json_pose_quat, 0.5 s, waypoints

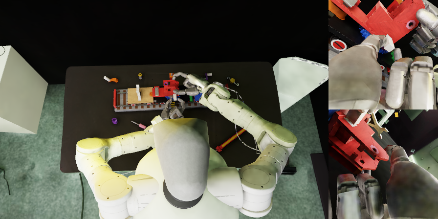R 503 -20 178, 0 94 -35, -100 1 1, 52, tips -37 -65 203, -33 -125 202, -15 -76 99, 4 -80 92, 22 -87 79. L 451 -15 117, 99 -4 17, -4 -100 2, 27, tips -34 86 194, -32 120 193, -12 79 97, 5 80 91, 24 86 80. Camera 3 52 1301, 32 -1 -95, -7 -100 -1
{"right": {"position": [0.503, -0.020, 0.178], "rotation": [0.401, -0.575, 0.585, 0.407], "gripper": 0.052, "thumb": [-0.037, -0.065, 0.203], "index": [-0.033, -0.125, 0.202], "middle": [-0.015, -0.076, 0.099], "ring": [0.004, -0.080, 0.092], "little": [0.022, -0.087, 0.079]}, "left": {"position": [0.451, -0.015, 0.117], "rotation": [0.022, 0.646, -0.006, 0.763], "gripper": 0.027, "thumb": [-0.034, 0.086, 0.194], "index": [-0.032, 0.120, 0.193], "middle": [-0.012, 0.079, 0.097], "ring": [0.005, 0.080, 0.091], "little": [0.024, 0.086, 0.080]}}

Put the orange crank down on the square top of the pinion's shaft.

{"right": {"position": [0.503, -0.030, 0.195], "rotation": [0.401, -0.575, 0.586, 0.407], "gripper": 0.054, "thumb": [-0.037, -0.066, 0.203], "index": [-0.033, -0.124, 0.202], "middle": [-0.015, -0.076, 0.100]}, "left": {"position": [0.431, -0.015, 0.121], "rotation": [0.022, 0.644, -0.009, 0.764], "gripper": 0.029, "thumb": [-0.034, 0.087, 0.194]}}
